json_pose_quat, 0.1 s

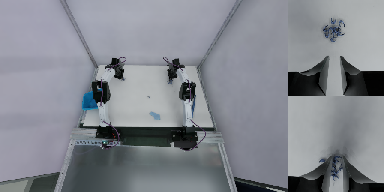R 576 -243 17, 42 15 -90, 32 -95 -1, 23. L 525 265 75, 50 -11 -86, -22 -98 0, 26. Camera -161 13 952, 49 2 -87, 3 -100 0
{"right": {"position": [0.576, -0.243, 0.017], "rotation": [0.041, -0.961, -0.158, -0.224], "gripper": 0.023}, "left": {"position": [0.525, 0.265, 0.075], "rotation": [0.030, 0.959, -0.104, 0.262], "gripper": 0.026}}

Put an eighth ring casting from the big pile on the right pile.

{"right": {"position": [0.580, -0.242, 0.029], "rotation": [0.040, -0.959, -0.155, -0.236], "gripper": 0.022}}
